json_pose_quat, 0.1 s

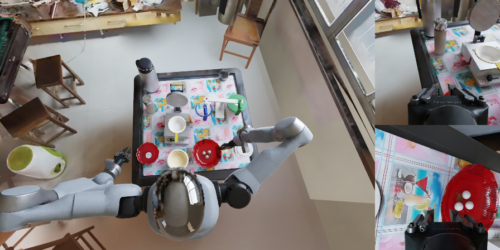R 285 -283 44, -8 49 -87, -15 85 50, 32. L 305 329 222, 73 -22 -65, -29 -96 0, 21. Camera 19 -27 1361, 34 -2 -94, -8 -100 0
{"right": {"position": [0.285, -0.283, 0.044], "rotation": [0.019, 0.084, -0.962, -0.259], "gripper": 0.032}, "left": {"position": [0.305, 0.329, 0.222], "rotation": [0.062, 0.897, -0.135, 0.416], "gripper": 0.021}}

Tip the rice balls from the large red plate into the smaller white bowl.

{"right": {"position": [0.285, -0.282, 0.042], "rotation": [0.019, 0.083, -0.962, -0.258], "gripper": 0.033}, "left": {"gripper": 0.022}}
